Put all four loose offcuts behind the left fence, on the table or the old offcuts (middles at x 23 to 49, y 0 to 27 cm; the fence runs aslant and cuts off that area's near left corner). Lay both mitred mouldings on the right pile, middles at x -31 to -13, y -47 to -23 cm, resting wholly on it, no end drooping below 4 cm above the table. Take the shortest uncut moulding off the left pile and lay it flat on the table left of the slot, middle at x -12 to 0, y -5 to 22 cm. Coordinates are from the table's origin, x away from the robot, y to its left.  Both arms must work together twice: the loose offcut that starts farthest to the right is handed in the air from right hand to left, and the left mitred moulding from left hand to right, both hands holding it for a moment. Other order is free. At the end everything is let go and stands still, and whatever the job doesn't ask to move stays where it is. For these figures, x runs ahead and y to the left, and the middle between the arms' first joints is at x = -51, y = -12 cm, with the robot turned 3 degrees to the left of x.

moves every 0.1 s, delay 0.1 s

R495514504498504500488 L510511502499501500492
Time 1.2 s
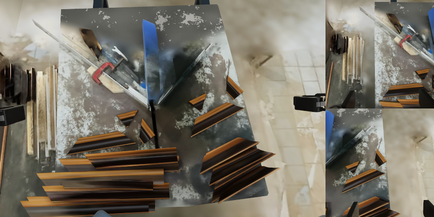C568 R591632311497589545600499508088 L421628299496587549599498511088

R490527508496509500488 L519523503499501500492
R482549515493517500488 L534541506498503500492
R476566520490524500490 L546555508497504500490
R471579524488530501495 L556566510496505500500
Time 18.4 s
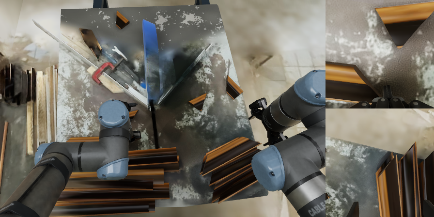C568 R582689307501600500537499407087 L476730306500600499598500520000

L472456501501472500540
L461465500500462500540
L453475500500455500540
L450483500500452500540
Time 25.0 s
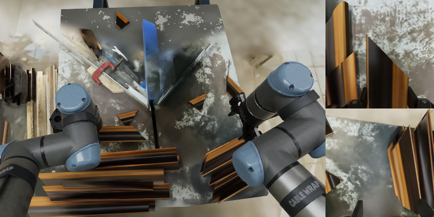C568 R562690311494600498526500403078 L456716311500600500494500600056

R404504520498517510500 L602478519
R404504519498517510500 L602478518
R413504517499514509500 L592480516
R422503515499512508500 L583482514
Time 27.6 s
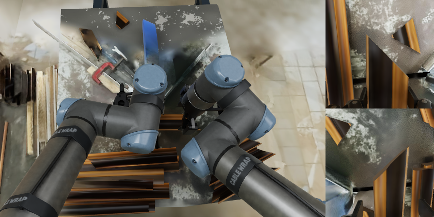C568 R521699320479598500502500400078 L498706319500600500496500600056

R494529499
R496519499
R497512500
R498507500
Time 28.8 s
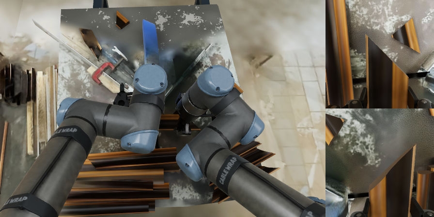C568 R520706320479598500501500400056 L498706319500600500496500600056

R500500500500500500460
L500500500499500500525
L500500500499500500525
L500500500500500500525
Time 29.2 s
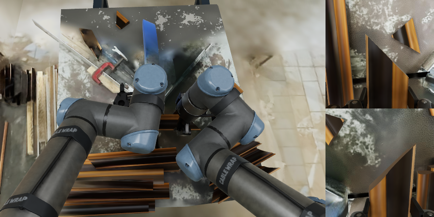C568 R520706319479598500501500400056 L498706319500600500496500600056

L500499500500500500525
L500499501500500500520
hold
L498483501
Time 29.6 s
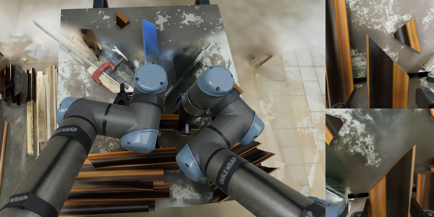C568 R520706320479598500501500400056 L498706319500600500496500600081

L496467500500501500500
L475454500500511500507
L455446500501520500507
R516500492500497500490 L431453499500531500507
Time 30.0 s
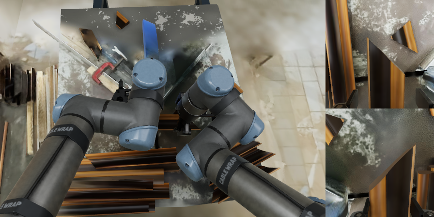C568 R520706320479598500501500400056 L495699319500600499500501600081

R532500484500495500490 L413463499500538500507
R554500474500491500490 L401473498500544500500
R571500466500488500490 L395479497500548500500
R582500460500486500490 L391484496500550500500
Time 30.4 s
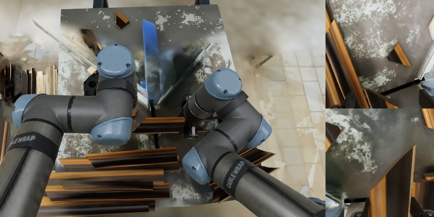C568 R526706316479598499505500400056 L478690319500600500528500596088

R589501456500484500490 L390485496500552500500
R592501454500483500490 L389486496500553500500
R593501454500482500490 L389487496500553500500
R593501453500481500490 L389487496500553500500
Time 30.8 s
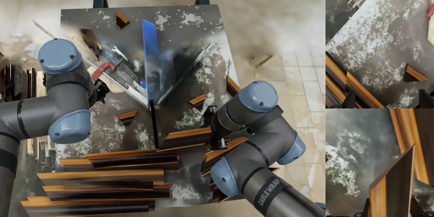C568 R547706306480598496518500402056 L451686319500600500566500576088

R593502453500481500490 L389486497500552500500
R593503452500482500490 L389485497500550500500
R593504452500482500490 L389486497500548500500
R582518455500485500490 L397487497500543500500
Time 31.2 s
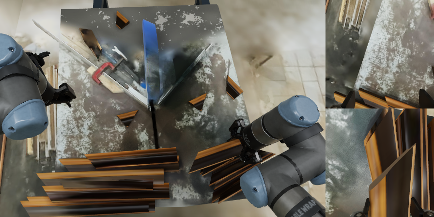C568 R572707294481598493535500406056 L421683319500600500593500536088

R570532458500487500490 L404488497500537500500
R547541467500491500490 L431492497500526500500
R528545476500494500490 L454495498500517500500
R514538485500497500490 L475497498500509500500
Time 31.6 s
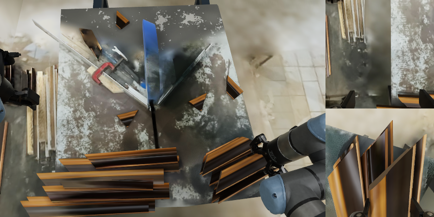C568 R587714285482598491544500410056 L400680318500600500600500508088

R506530491 L488499499500505500500
R502519495 L494500500
R501511498 L497500500
R500506499500500500514
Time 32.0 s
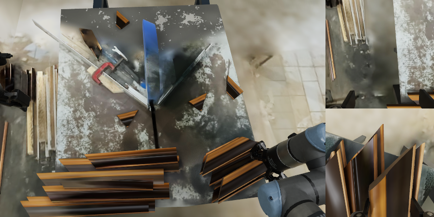C568 R589720283482598491545500411056 L397680318500600500600500504088

R500503499500500500512
R500501500500500500512
R500501500500500500512
R500500500500500500512
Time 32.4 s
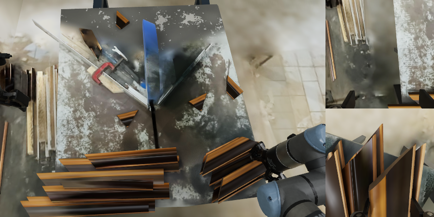C568 R589721283482598491545500411062 L397680318500600500600500503088

hold
hold
hold
R503485504500499500500 L515507502501506500489
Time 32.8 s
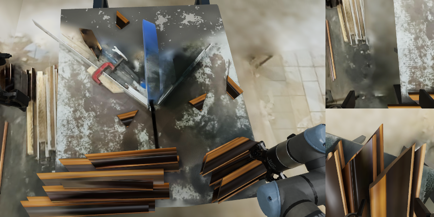C568 R589721283482598491545500411068 L397680318500600500600500504088

R505470508500498500500 L530514504503512500489
R505462530501485499508 L552526507506524499489
R503460550502472498508 L569534510508534499490
R499470567503461497508 L582540512510542498500
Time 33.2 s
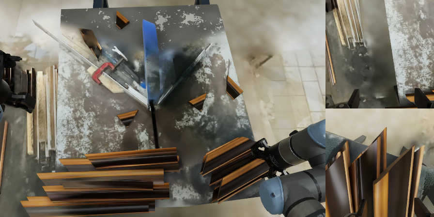C568 R589716285483598490549500413068 L403683319500600502600500494077

R496482578504453496508 L589544513511548497500
R493492582504449496500 L592545513511551496500
R491499584505446496500 L593545512511553494500
R490503583505446497500 L594545512511554493500
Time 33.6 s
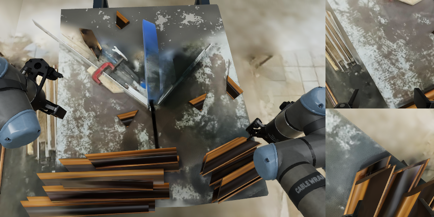C568 R589711305491599488580500440076 L426694322506599511588500453077

R490504582506445497500 L594546511510554492500
R490505582506445498500 L595547511509553491500
R490505582507445499500 L597548511508552490500
R490505583507445499500 L589544510506546491500
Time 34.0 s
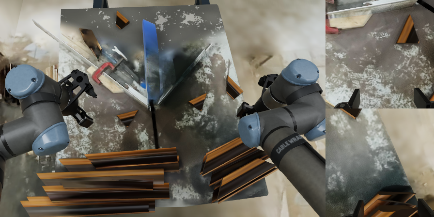C568 R587712324498599490598500482076 L449705325519597513559499419077

R489505584507445500500 L581540509505540492500
R489505587506445501500 L558529506503528494500
R488505589506445501500 L538519504502518496500
R489505586505450502500 L520510502501510498500
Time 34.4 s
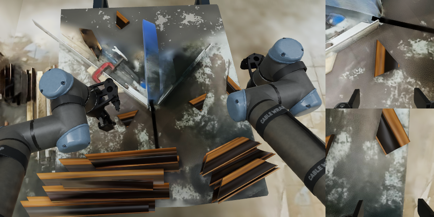C568 R585713342501600495597500522076 L465714327528596509534499406077

R490505581505455502500 L510504502501505499500
R493504560504468502500 L504502501
R496502540503479501500 L502501501
R498501522502489501500
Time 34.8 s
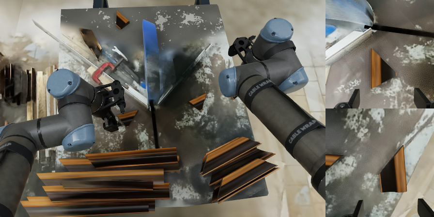C568 R582714362500600499581500559076 L469715327530595508528500404077

R499500511501494500500
R500500506
R500500503
hold
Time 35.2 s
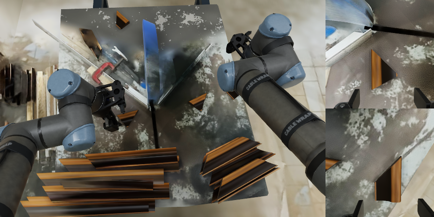C568 R582714365500600500578500563076 L469716328530595509528500404077

hold
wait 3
R501514499 L504513501
R501529499 L508526503
R501544498 L513541504
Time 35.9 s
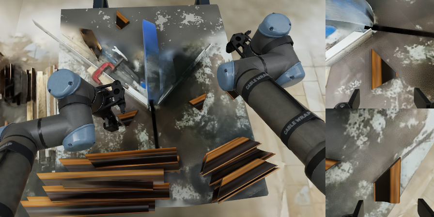C568 R582715365500600500578499563076 L470717328530595509528500404077

R501555498 L517551505
R501553499 L517549504
R501547499 L515545504
R500536499 L512534503
